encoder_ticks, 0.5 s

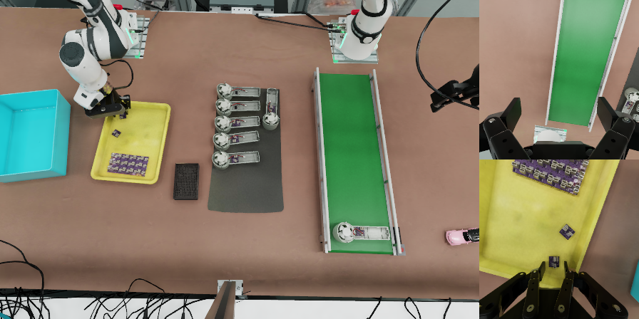R joints 17 3 -6 -162 0 165 -2, 353 -453 29, 1 0 -100, 23 -97 0, 46. L joints -2 2 -1 -87 3 86 -11, 551 508 466, -4 5 -100, 12 -99 -6, 88. Camera 885 23 1039, -32 0 -95, -2 100 1
2243,2083,1985,199,2048,3925,2028,46,2030,2073,2042,1057,2079,3025,1927,88

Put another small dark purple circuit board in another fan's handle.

2247,2113,1987,214,2052,3937,2029,46,2030,2073,2042,1057,2079,3025,1927,89
